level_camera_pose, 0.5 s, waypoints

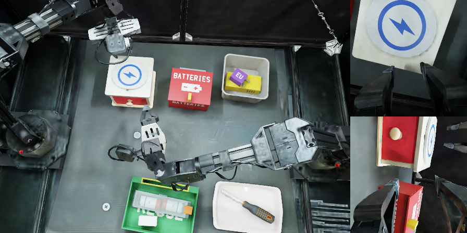R -73 793 260, -26 41 88, -12 -91 39, 51. L -161 771 462, 6 97 -25, -96 -1 -27, 37. Camera 923, 1 95 30, 100 -1 0
R482698315474541588488409539051 L460693366506597475404499473037

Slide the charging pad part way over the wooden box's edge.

R476699315471535589491406533051 L460697368508597475404500471036
